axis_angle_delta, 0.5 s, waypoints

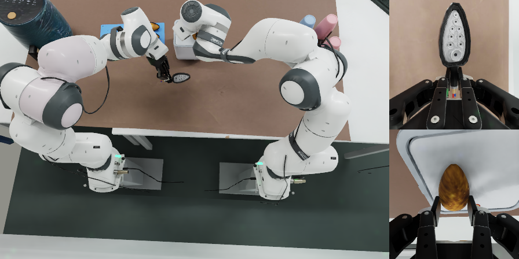R 594 -9 142, 47 -4 -88, 9 100 0, 40. L 360 106 81, -34 -35 -87, -93 3 36, 15. Camera -142 -28 1145, 24 1 -97, 4 -100 0

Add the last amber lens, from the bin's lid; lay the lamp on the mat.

right position: -0.1 -0.2 2.3; rotation: -0.10 0.51 0.85 0.1; gripper: 0.0
left position: 0.0 0.0 -0.1; rotation: 0.60 0.65 0.47 0.4; gripper: 0.0
